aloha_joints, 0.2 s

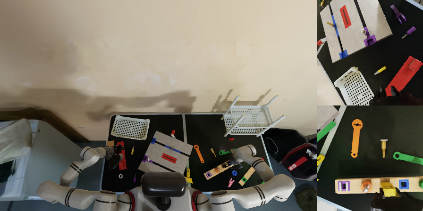R joints 17 47 -126 -93 -93 -66 171, 235 -432 102, 0 0 -100, 43 -90 0, 30. L joints -11 -57 109 111 100 58 -77, 321 268 151, 32 -30 -90, -64 63 -44, 18. Camera -12 21 1329, 50 0 -87, 0 -100 0
[-0.186, -1.001, 1.909, 1.944, 1.743, 1.015, -1.336, 0.29, 0.292, 0.818, -2.199, -1.632, -1.620, -1.151, 2.989, 0.48]

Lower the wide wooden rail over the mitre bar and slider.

[-0.186, -1.001, 1.909, 1.944, 1.743, 1.015, -1.336, 0.28, 0.350, 0.773, -2.179, -1.726, -1.599, -1.210, 3.096, 0.00]
